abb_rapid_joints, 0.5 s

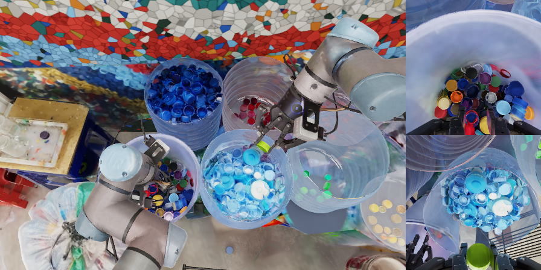R joints 86 -80 75 -65 -64 -138, 489 -165 381, -28 46 -84, -77 -63 -9, 31. L joints 51 -82 106 -124 -90 -164, 524 136 200, 13 -10 -99, -81 -59 -5, 32. Camera 299 41 1005, 37 -9 -92, -23 -97 0
T_ROB_R: MoveAbsJ [86.2,-80.1,75.1,-65.1,-64.4,-138.4], vmax, fine, tool0;
T_ROB_R: g_MoveTo 31.4;
T_ROB_L: MoveAbsJ [51.4,-81.8,105.6,-123.8,-90.1,-164.0], vmax, fine, tool0;
T_ROB_L: g_MoveTo 32.3;

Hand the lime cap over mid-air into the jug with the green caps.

T_ROB_R: MoveAbsJ [85.8,-85.3,79.2,-73.4,-72.6,-136.9], vmax, fine, tool0;
T_ROB_R: g_MoveTo 0.0;
T_ROB_L: MoveAbsJ [50.6,-77.8,103.7,-120.8,-86.1,-190.6], vmax, fine, tool0;
T_ROB_L: g_MoveTo 32.5;
